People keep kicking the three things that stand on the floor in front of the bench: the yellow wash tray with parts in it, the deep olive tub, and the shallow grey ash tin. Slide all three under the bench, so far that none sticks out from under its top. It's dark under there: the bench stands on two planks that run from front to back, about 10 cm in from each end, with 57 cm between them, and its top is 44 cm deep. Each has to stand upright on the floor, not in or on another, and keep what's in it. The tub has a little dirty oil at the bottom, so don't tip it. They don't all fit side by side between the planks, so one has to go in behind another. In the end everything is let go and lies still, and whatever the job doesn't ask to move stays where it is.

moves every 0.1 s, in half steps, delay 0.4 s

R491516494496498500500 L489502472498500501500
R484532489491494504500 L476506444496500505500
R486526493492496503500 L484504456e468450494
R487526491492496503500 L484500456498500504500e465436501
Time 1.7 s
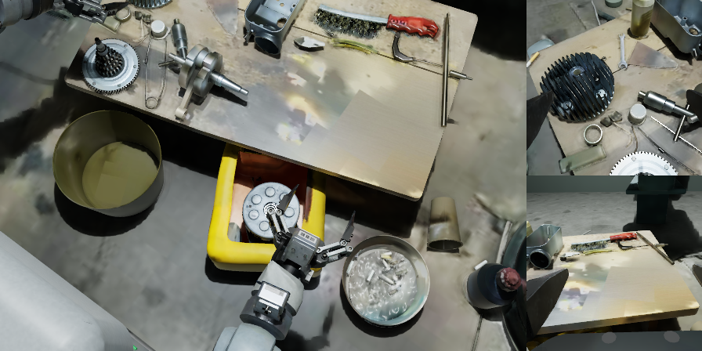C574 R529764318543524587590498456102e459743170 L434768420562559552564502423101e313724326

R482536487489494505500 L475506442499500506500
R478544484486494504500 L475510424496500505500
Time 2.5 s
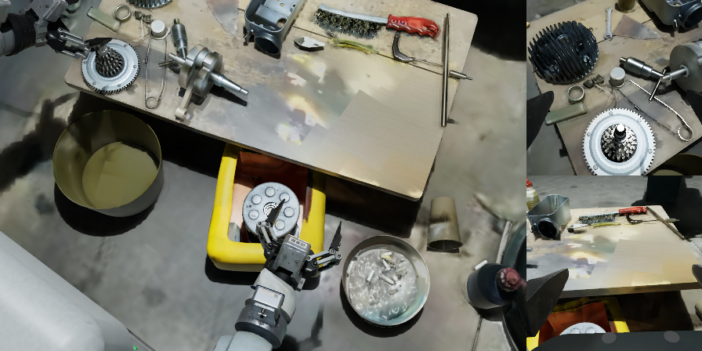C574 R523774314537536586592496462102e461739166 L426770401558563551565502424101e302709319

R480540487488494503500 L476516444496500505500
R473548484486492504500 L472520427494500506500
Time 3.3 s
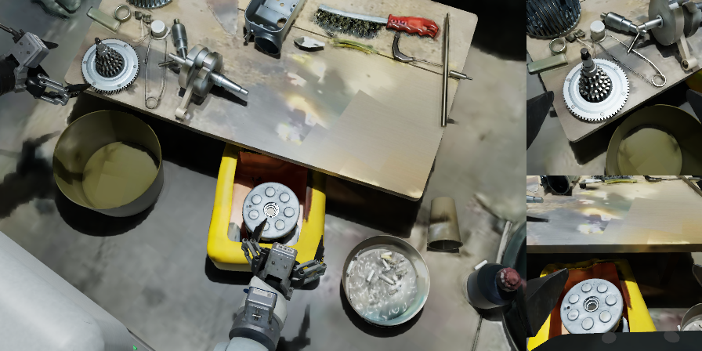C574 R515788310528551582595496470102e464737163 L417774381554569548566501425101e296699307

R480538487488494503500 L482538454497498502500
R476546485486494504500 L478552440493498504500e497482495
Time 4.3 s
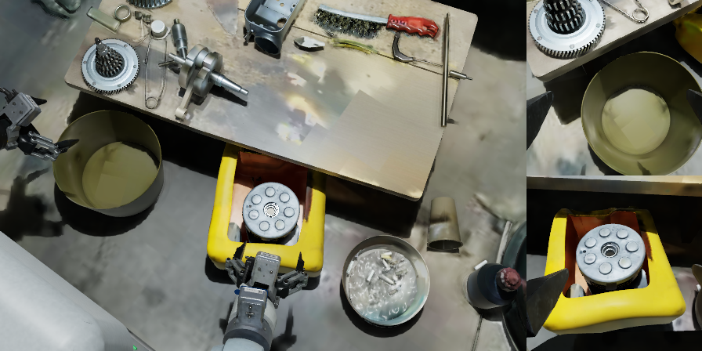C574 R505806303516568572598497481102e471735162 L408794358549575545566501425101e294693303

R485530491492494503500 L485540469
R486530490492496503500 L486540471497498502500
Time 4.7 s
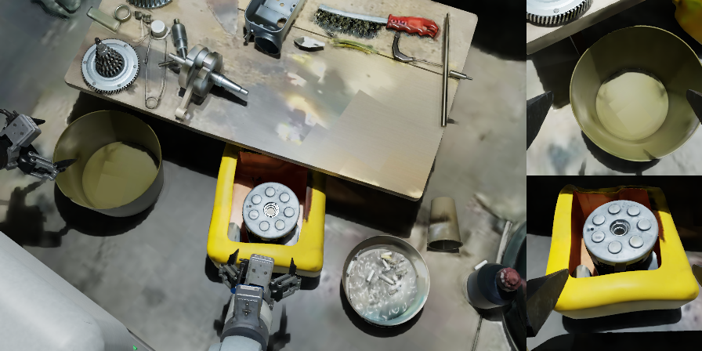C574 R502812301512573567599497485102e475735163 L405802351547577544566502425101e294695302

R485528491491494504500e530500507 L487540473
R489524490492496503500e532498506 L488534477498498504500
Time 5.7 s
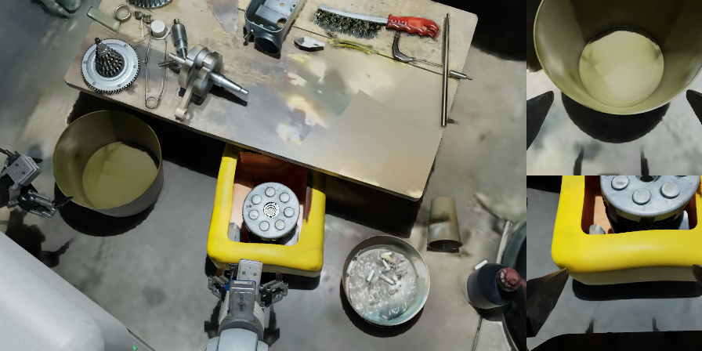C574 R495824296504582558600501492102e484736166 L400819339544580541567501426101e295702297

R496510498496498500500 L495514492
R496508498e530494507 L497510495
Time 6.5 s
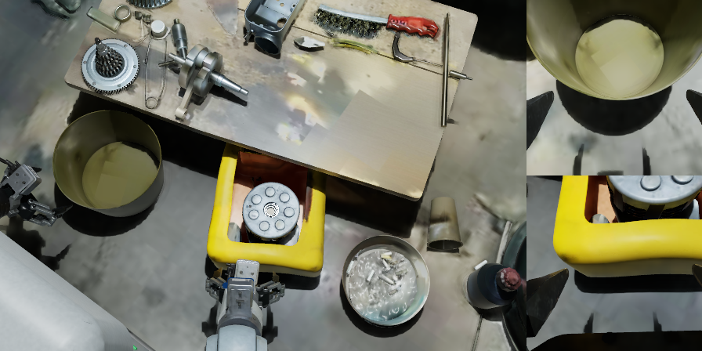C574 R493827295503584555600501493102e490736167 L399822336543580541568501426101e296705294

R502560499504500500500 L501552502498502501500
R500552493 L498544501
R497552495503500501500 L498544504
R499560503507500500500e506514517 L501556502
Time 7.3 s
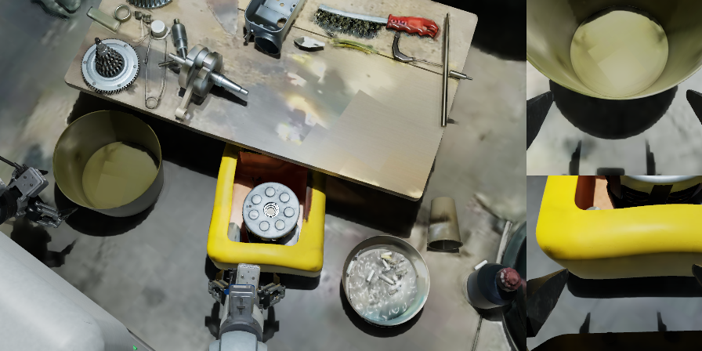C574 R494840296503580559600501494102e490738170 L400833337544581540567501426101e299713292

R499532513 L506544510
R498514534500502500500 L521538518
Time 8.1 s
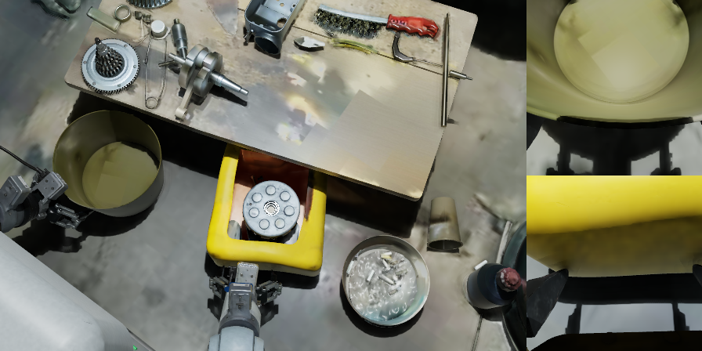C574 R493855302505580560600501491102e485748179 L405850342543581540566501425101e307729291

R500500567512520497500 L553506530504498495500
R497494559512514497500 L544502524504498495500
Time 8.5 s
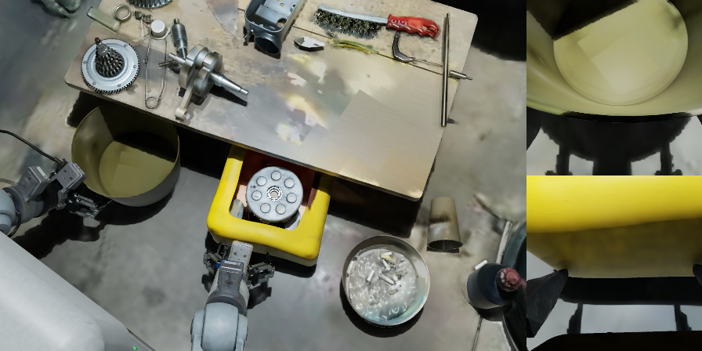C574 R492855312513578561598500478103e476755187 L414851347546578542566501425102e312735291

R502496558511514498500 L546506523504496495500
R508494561511510495500e501518547 L543506527509494492500
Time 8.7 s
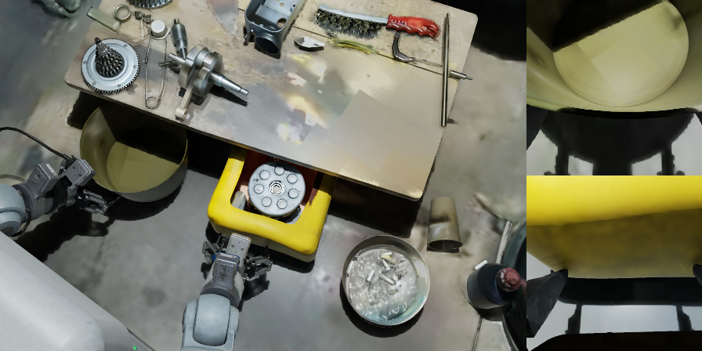C574 R491855319518575564596501472103e473757190 L419851350547577544567501426102e315738291

R515500569513514494500e506520558 L550512534512492490500
R513496558511510495500 L541510523507494493500
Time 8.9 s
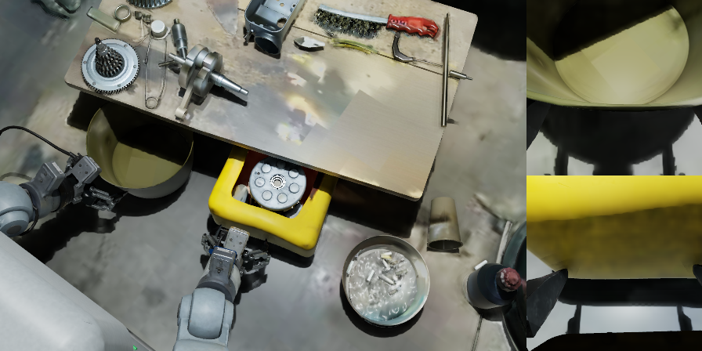C574 R491856324523573565594500466103e470759194 L424852353548575546569500427102e318742291

R516494559511506495500 L537510528509490492500
R522502564513506494500 L546514539514486489500
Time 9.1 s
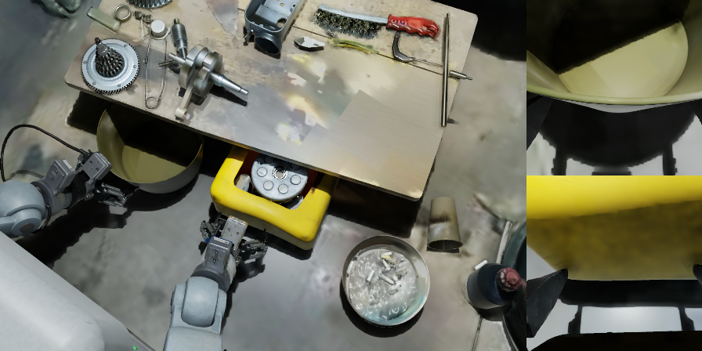C574 R491856328526571566593501463103e468761199 L428852356549572549570501429102e322745290

R518498555509506496500e521510548 L538514526509490492500
R525494558511502495500e536508548 L531514533507490493500
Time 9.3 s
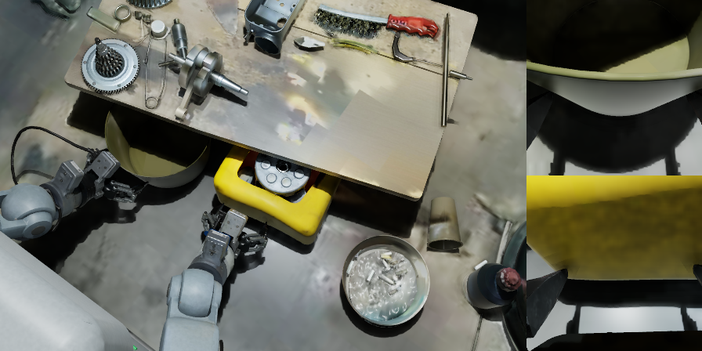C574 R493856335530567568591501459103e468763203 L433853358550569552572501430102e326748289

R531498563513498491500 L536514548512484492500
R527496549508498495500 L531510537508488495500
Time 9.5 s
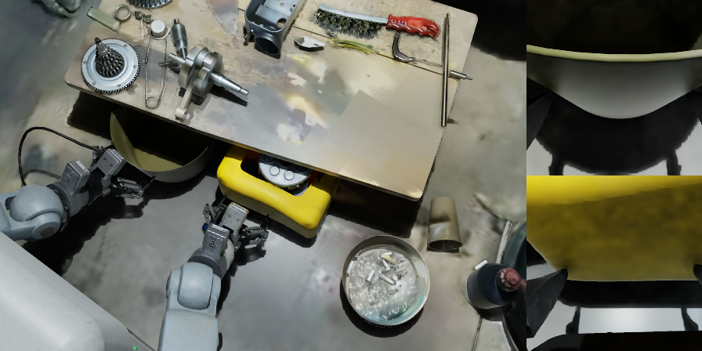C574 R494858339532564569590501457103e469764208 L437854362550564558575501434102e331752288

R527494554509498496500 L528512539507488496500
R531498559509496496500e536502553 L527512549508486495500
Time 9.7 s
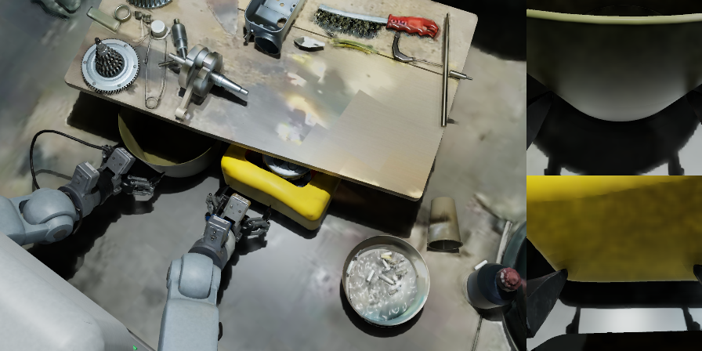C574 R496857344534562571590501456103e471765213 L440855364550561561577501436102e336755288

R528496551507496496500e540500548 L527508542507488496500
R500500500500500500500 L500500500500500500500
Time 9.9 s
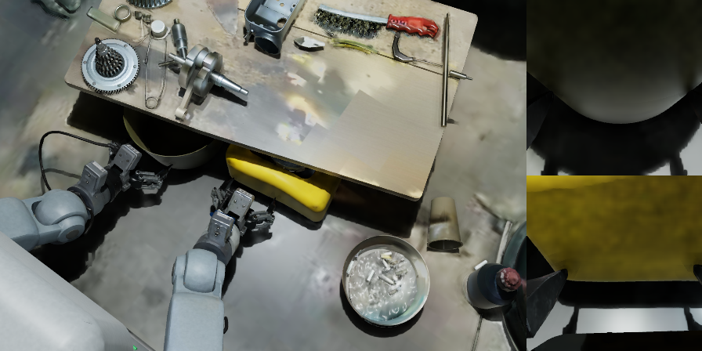C574 R498858348535559573590500457103e472765216 L443855368549558565580501440102e340757287

R500500500500500500500 L500500500500500500500
R480508499 L502500503
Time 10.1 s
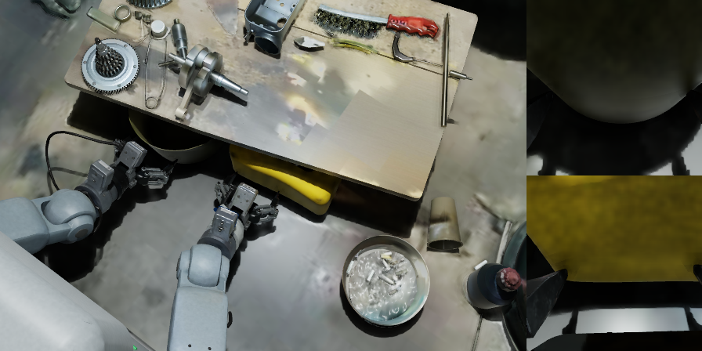C574 R500858350535557574590501457103e473766219 L446857372547556569582501443102e345759288

R493506507 L509498506
R499498503
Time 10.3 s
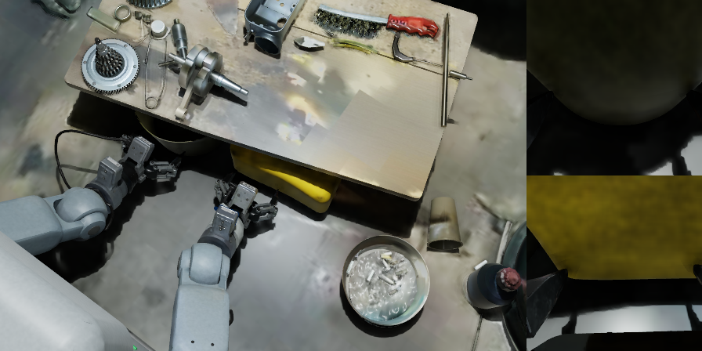C574 R502858353536556575590500457103e476765220 L448857374546554570584500445102e349761288

Re487502499
Re487502499
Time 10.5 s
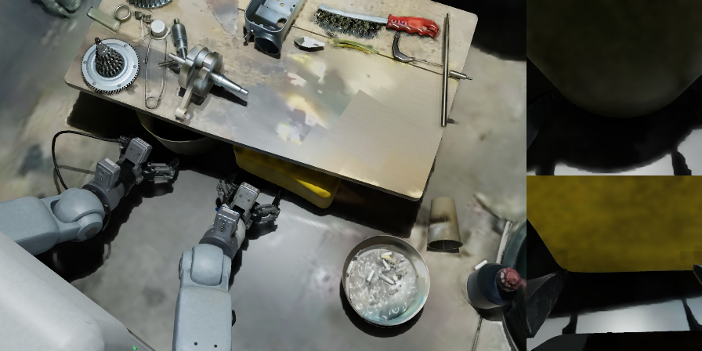C574 R500859351534557575590502457103e477765220 L448857375546554571584500446102e348761288

hold
hold
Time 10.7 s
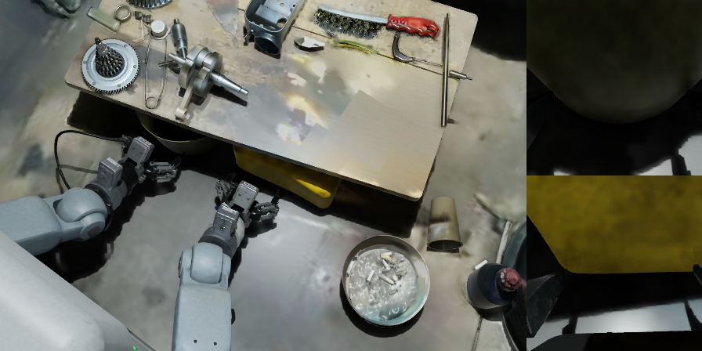C574 R500859352534557575590502457103e476765221 L448857375546554571584500446102e349761288

hold
hold
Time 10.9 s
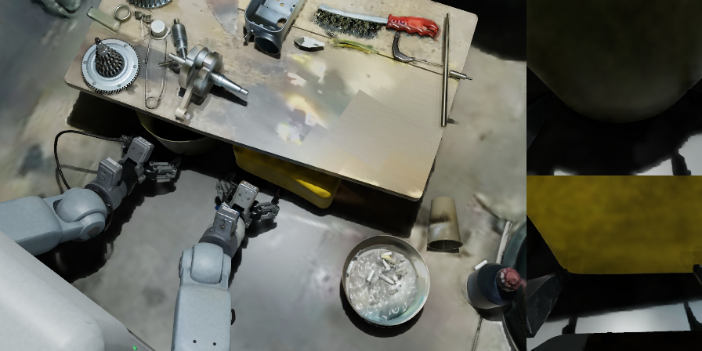C574 R500859352534556575591502457103e476766220 L448857375546554571584500446102e349761288

hold
hold
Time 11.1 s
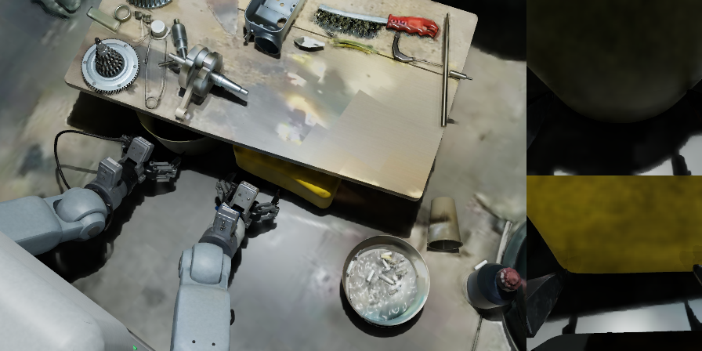C574 R500859352534557575590502457103e475766220 L448857375546554571584500446102e349761288

hold
R506500498 L502500503
R516500495 L503500505
R522498493502498499500 L503500505500498500500
R527500490e534494494 L502502506
R523500492e536494496 L502502506e500500519
R521496496 L502500506502498499500e498500523
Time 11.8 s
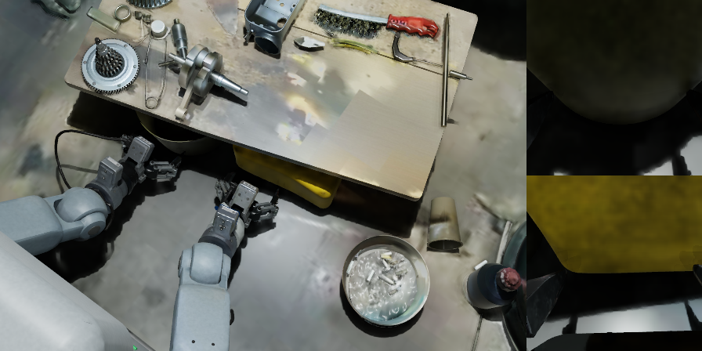C574 R500859352534557575591502458103e475765220 L448857375546554571584500446102e350761288

R519496497501498497500 L503500508
R521498496 L503502505
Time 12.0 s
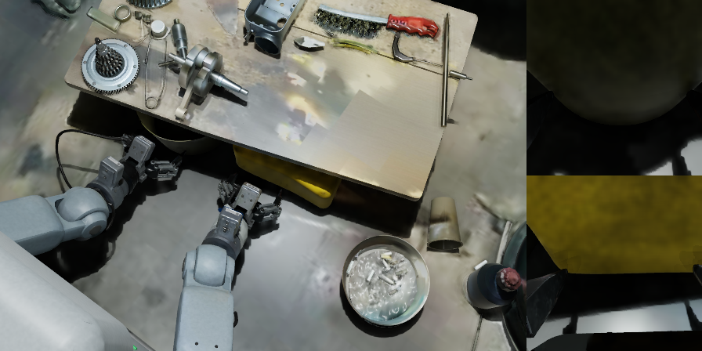C574 R502859350533556576591503458103e478765219 L449857376545554571584500446102e350761289

R523498495501498497500 L503502505
R521498496e528494499 L502500503500498500500
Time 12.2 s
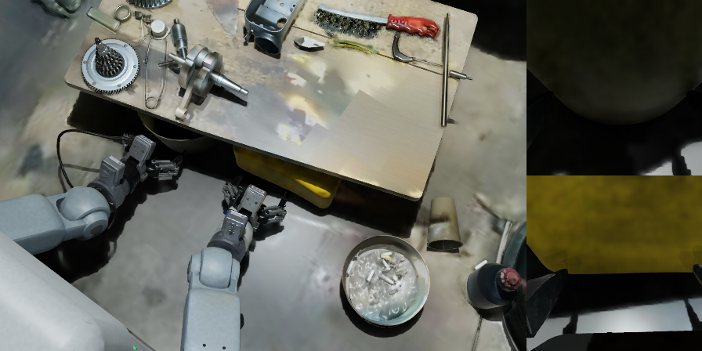C574 R504859350533556576591502458103e480765219 L449857376544553572585500447102e350761290

R523498502501498497500e529494505 L503502505
R519496511502496496500 L504502507e505500518
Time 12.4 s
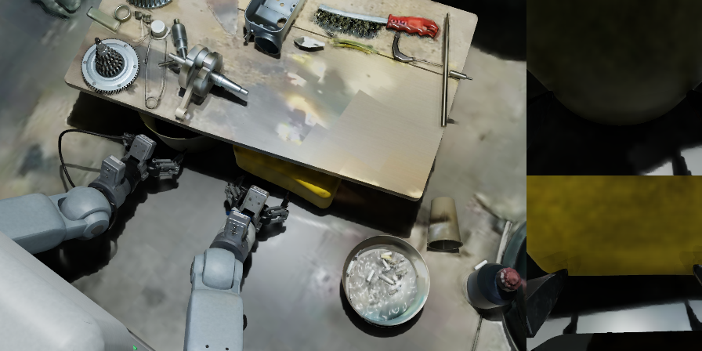C574 R506859350533556576591502459103e481764219 L449857377545553572585500447102e350762291

R518500513503496498500 L504502509502498499500e502500522
R518498510 L503500508
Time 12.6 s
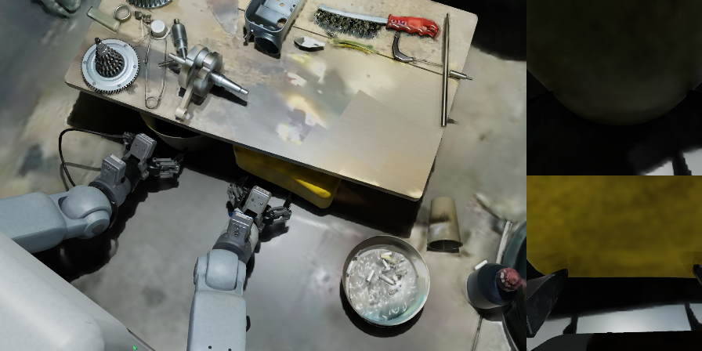C574 R508859349533556576591502459103e483764219 L449857377544553573585501448102e351762291

R520494516503498498500 L503502505
R520492520 L504502507500498500500
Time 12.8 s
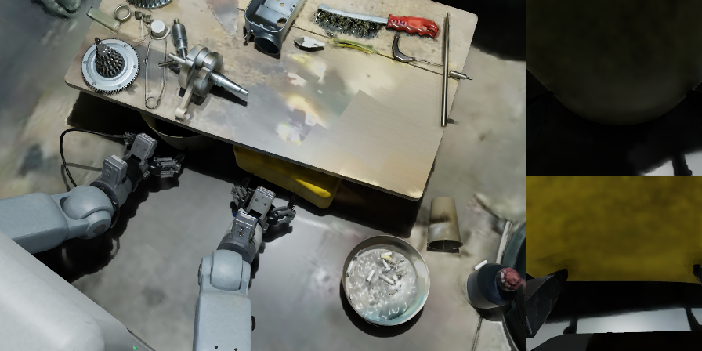C574 R509859350532555577592501460103e485764219 L450858378544553573586500449102e351762292

R521490522503496498500e526494519 L505500508
R518488524e526494519 L505500508502498499500
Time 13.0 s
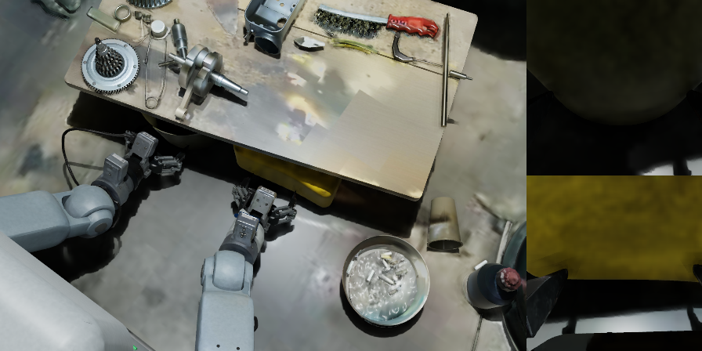C574 R509859350532555578592501462103e486764220 L450857379543552574586500449102e352762294

R519488526502496496500 L504502509502498499500
R517490527503496498500 L504502509502496499500e506500520
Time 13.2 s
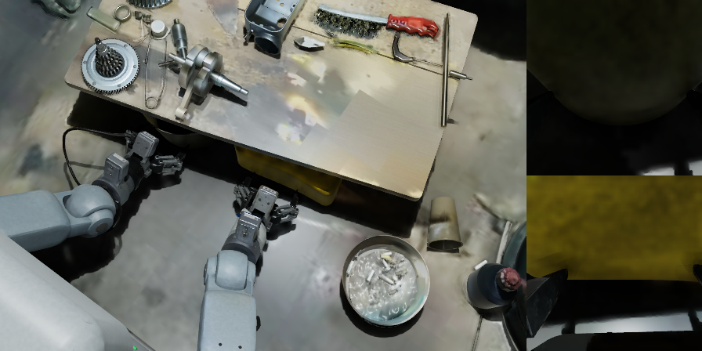C574 R511859351531554578593501462103e487763221 L450858379543552574586501449102e352762294

R516490528 L504500509e505500523
R516490528503498498500 L506500510
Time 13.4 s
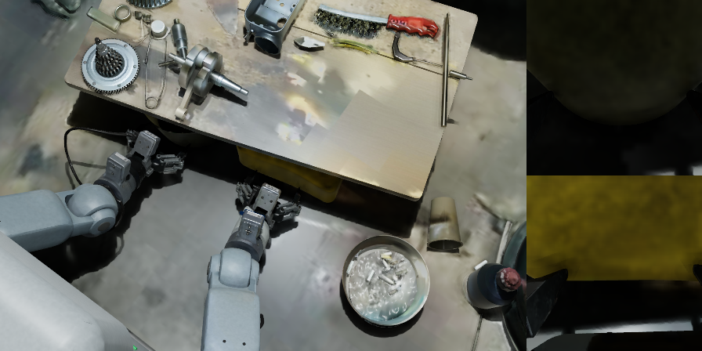C574 R511859353530554579593501464103e489763222 L451858380543552574587500450102e353762294

R513488527 L504502509501498502500
R515488526 L504502509
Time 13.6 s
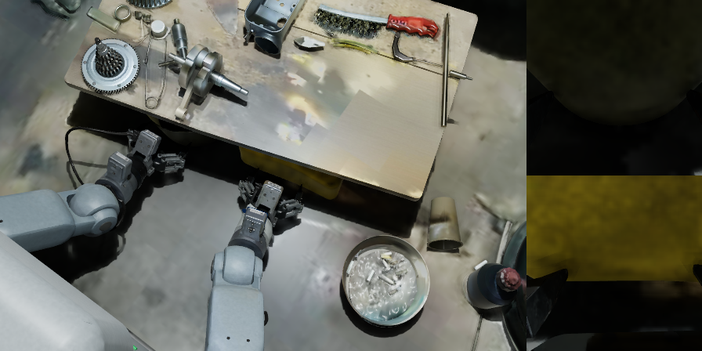C574 R513859354529554579594501465103e490763224 L451858381541551575588500452102e354763296

R515490526503498498500 L505502508502498499500
R515490526e518494524 L503502508
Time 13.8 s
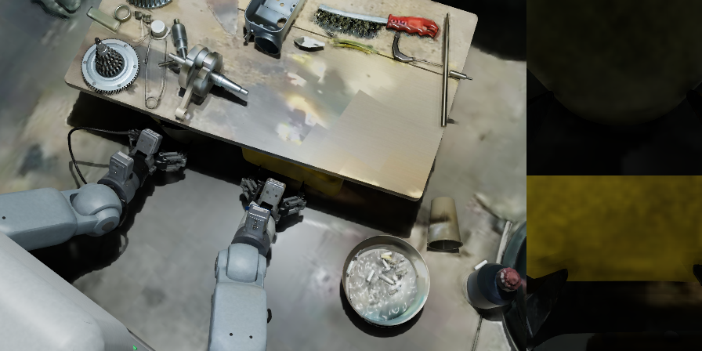C574 R513859356529553580594501465103e490763225 L452858382542551575588500452102e355763297

R511490521e517494520 L502502503e502498518
R510488520 L502500506e503498519
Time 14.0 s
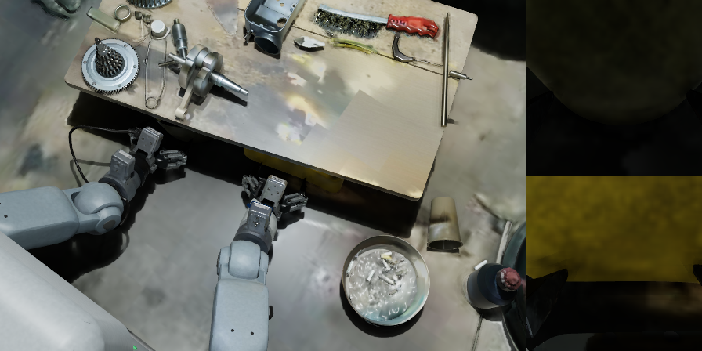C574 R514859358529553580594501466103e491763227 L452858383540551576588501453102e356763298

R513490520503498498500 L503500508503498501500
R514490522 L503500508
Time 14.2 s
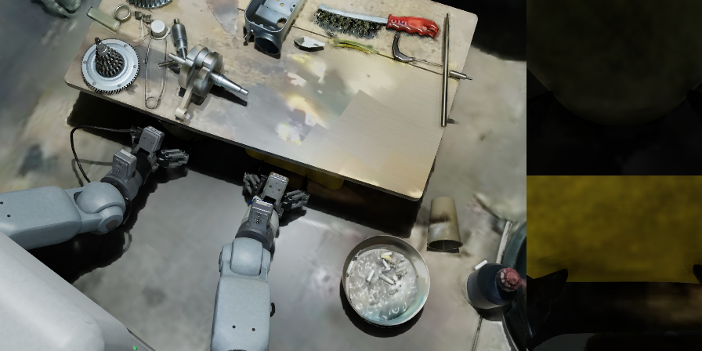C574 R515859360528553580594501466103e492763229 L452858384540550577588501453102e356763298

R514490522 L505502504
R511490517 L502502503
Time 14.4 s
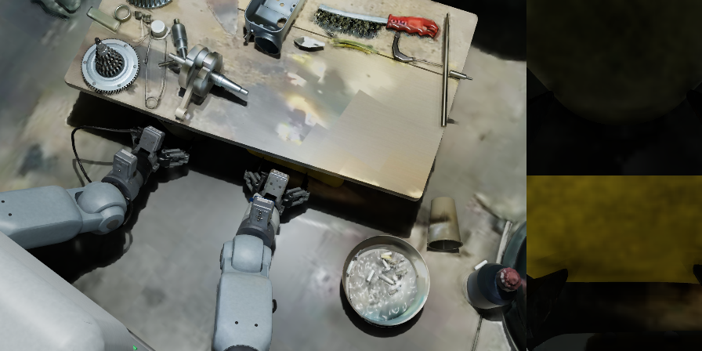C574 R515859361528553580594501467103e493762230 L452858384540550577588501453102e357763299

R509490513 Le498498511
R506490510 Le498498511
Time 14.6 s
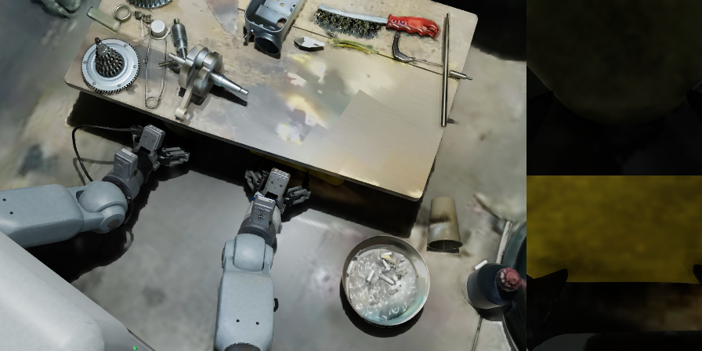C574 R516859362527552581595501468103e493762231 L453858385539549578589501454102e358763300

R506490510
R505490508
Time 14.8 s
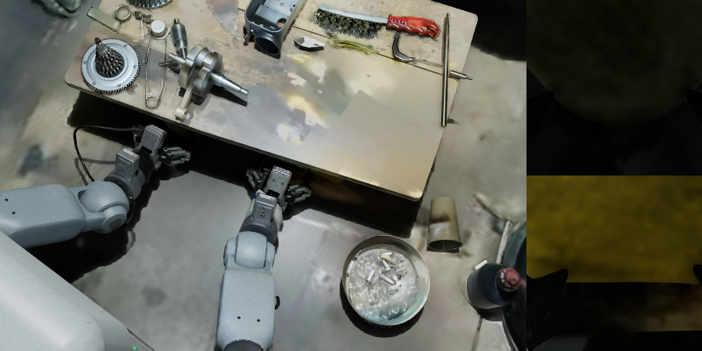C574 R516859363527552581595501468103e493762232 L453859385539549578589501454102e358763300

R505490508
R506490510
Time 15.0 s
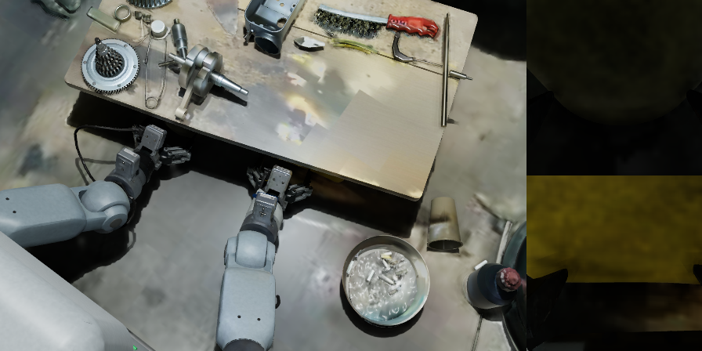C574 R516858363527552581595501468103e493762232 L453859385539549578589501455102e358763301

R506490510
R505490508
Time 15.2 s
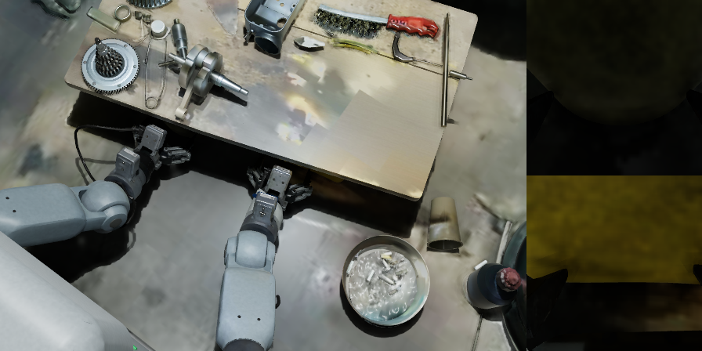C574 R516858363527552581595501468103e493762231 L453859385539549578589501454102e358763301

R505490508
R506490510
R506490510
R505490508
R505490508
R506490510
R506490510
R505490508
R498478482500500500500 L494492487498500501500
R489466457497500502500 L488486474496500500500
R488478460 L492490477
R488476460494498502500 L491488475497500502500
R492464450491496504500 L487484473495500503500
R495456437489496505500 L485482465495500503500
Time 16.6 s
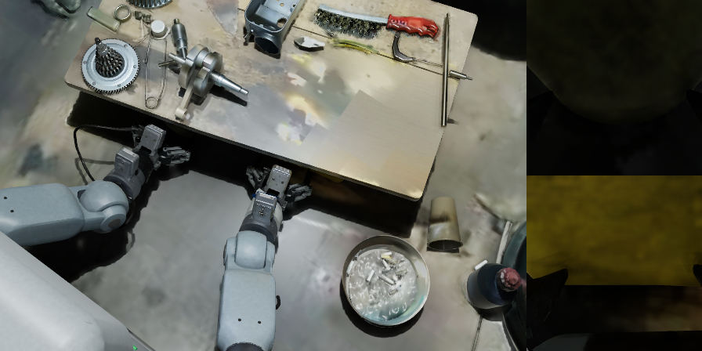C574 R516855359527553580595500468103e494761227 L452857383539550577589501454102e356763301

R494468461494496502500 L489488476
R497462469492494503500 L491484475496500500500
